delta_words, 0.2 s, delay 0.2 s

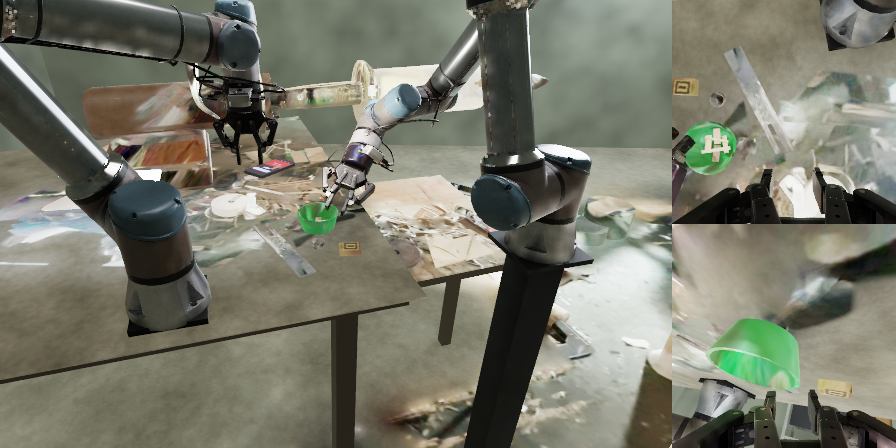R 0 508 958, -38 52 -77, 93 24 -29, 34. L -195 389 968, 0 100 -1, -100 0 -8, 42. Camera 876, 0 50 87, 100 0 0

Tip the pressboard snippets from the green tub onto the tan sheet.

R down 23 near 1 tipaway 0 close 34 L right 0 open 1
